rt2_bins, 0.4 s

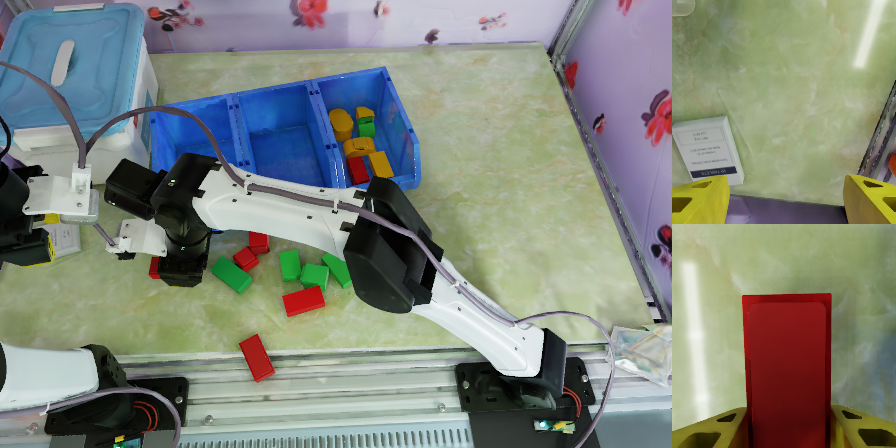R 202 218 53, 3 32 -95, 100 -1 2, 31. L 200 371 169, -1 0 -100, -99 -16 1, 51. Camera -106 -15 707, 50 -2 -87, -5 -100 0

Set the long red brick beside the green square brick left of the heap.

0 128 128 127 128 128 128 255 128 128 128 128 128 128 115
